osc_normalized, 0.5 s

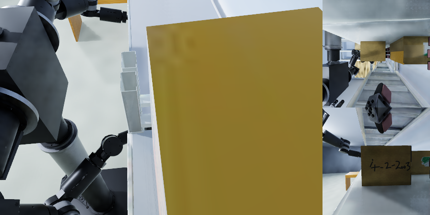R 480 86 111, 42 55 72, 50 52 -69, 114, tips -35 86 166, 59 207 224, 56 235 200, 54 253 168. L 556 468 109, 22 -59 78, -43 66 62, 117, tips -33 -92 163, 54 -217 211, 50 -244 186, 47 -261 153. Camera 410 -592 890, 6 62 -79, 99 -10 0

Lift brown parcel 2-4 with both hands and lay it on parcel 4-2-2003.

[0.191, 0.200, 0.012, 0.026, 0.023, 0.046, -0.95, 0.000, 0.000, 0.000, 0.000, 0.000, 0.000, 0.000, 0.000, 0.000, 0.000, 0.000, 0.000, 0.000, 0.000, 0.000, 0.000, 0.000, 0.000, -0.91, 0.000, 0.000, 0.000, 0.000, 0.000, 0.000, 0.000, 0.000, 0.000, 0.000, 0.000, 0.000]
